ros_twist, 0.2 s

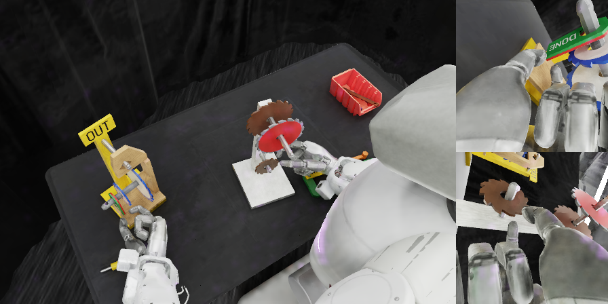R 409 -42 112, 37 93 8, -90 33 29, 17, tips -42 -82 196, -41 -106 196, -24 -78 98, -3 -82 92, 18 -87 80. L 525 386 92, 97 26 0, 26 -96 9, 17, tips -43 80 194, -42 104 194, -25 75 101, -5 78 96, 15 81 86. Camera 65 416 960, 44 -35 -83, -61 -80 1

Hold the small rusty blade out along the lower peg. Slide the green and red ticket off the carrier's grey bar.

right_twist: {linear: {x: 0.025, y: 0.061, z: 0.004}, angular: {x: 0.00, y: 0.00, z: 0.00}}
right_gripper: {position: 0.016}
right_thumb: {thumb_x: 0.000, thumb_y: 0.000, thumb_z: 0.000}
right_index: {index_x: 0.000, index_y: 0.000, index_z: 0.000}
right_middle: {middle_x: 0.000, middle_y: 0.000, middle_z: 0.000}
right_ring: {ring_x: 0.000, ring_y: 0.000, ring_z: 0.000}
right_little: {little_x: 0.000, little_y: 0.000, little_z: 0.000}
left_twist: {linear: {x: 0.061, y: 0.017, z: -0.003}, angular: {x: 0.00, y: 0.00, z: 0.00}}
left_gripper: {position: 0.016}
left_thumb: {thumb_x: 0.000, thumb_y: 0.000, thumb_z: 0.000}
left_index: {index_x: 0.000, index_y: 0.000, index_z: 0.000}
left_middle: {middle_x: 0.000, middle_y: 0.000, middle_z: 0.000}
left_ring: {ring_x: 0.000, ring_y: 0.000, ring_z: 0.000}
left_little: {little_x: 0.000, little_y: 0.000, little_z: 0.000}
